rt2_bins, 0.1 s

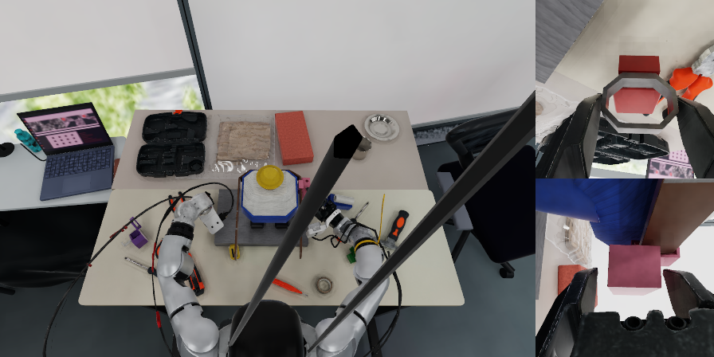R 419 -127 135, 74 67 0, 0 0 100, 50. L 407 213 71, 35 22 -91, -62 78 -5, 46. Camera -2 0 981, 49 -1 -87, -1 -100 0

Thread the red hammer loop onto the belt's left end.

0 126 121 128 125 128 128 89 123 128 131 122 133 132 253
